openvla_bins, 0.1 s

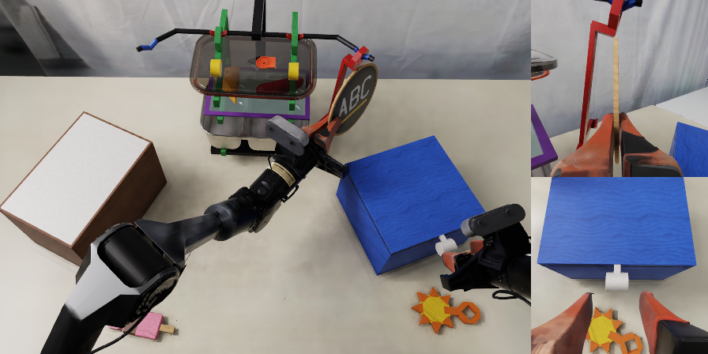R 317 123 741, -21 -5 98, 94 -29 19, 46. L 120 -98 829, 66 -69 28, 73 52 -44, 4. Camera 849, 0 -50 -86

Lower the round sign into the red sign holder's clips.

128 128 128 128 128 128 118 128 128 128 128 128 128 0
